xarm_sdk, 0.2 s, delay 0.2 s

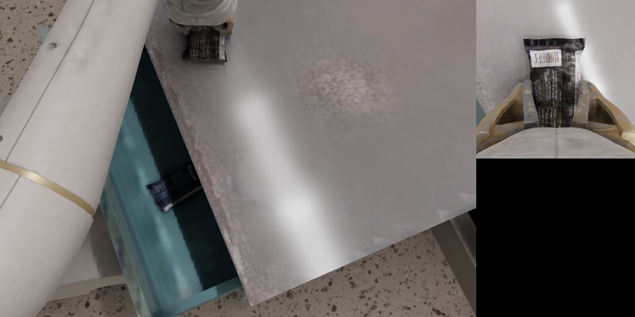R 360 104 12, 6 25 -97, 98 -22 0, 50. Camera 329 -299 625, 6 30 -95, 98 -19 0
arm.set_servo_cartesian([359.7, 104.3, 12.0, -180.0, -14.6, 77.2])
arm.set_gripper_position(266)

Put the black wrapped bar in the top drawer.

arm.set_servo_cartesian([359.2, 104.3, 28.5, -180.1, -14.1, 77.2])
arm.set_gripper_position(51)
